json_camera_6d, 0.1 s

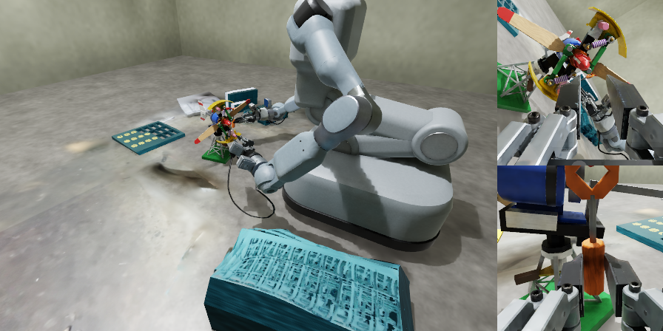R -83 -258 1496, -92 28 -28, -39 -50 77, 18. L -54 -117 1094, -41 -55 73, 47 -81 -34, 22. Camera 770, 1 -84 -54
{"right": {"position": [-0.083, -0.258, 1.496], "rotation": [-0.077, -0.815, -0.574, -0.393, -0.504, 0.769], "gripper": 0.018}, "left": {"position": [-0.054, -0.117, 1.094], "rotation": [-0.779, -0.205, -0.592, 0.474, -0.811, -0.343], "gripper": 0.022}}

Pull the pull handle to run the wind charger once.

{"right": {"position": [-0.083, -0.259, 1.496], "rotation": [-0.077, -0.816, -0.573, -0.392, -0.504, 0.770], "gripper": 0.000}, "left": {"position": [-0.054, -0.117, 1.094], "rotation": [-0.779, -0.204, -0.592, 0.474, -0.811, -0.344], "gripper": 0.022}}
